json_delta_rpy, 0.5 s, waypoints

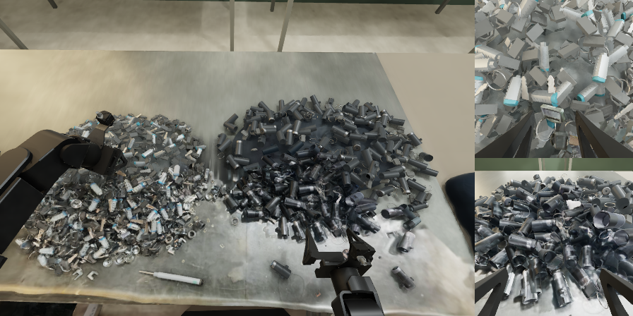R 437 -226 97, 93 0 -38, -1 -100 0, 99. L 629 323 120, 33 -14 -93, -37 -93 1, 45. Camera 361 13 646, 46 -3 -89, -1 -100 2

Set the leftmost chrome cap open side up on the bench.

{"left": {"position": {"x": -4.9, "y": -3.2, "z": 48.6}, "rotation": {"roll": 0.1, "pitch": -0.4, "yaw": 0.0}, "grip": 0.46}}
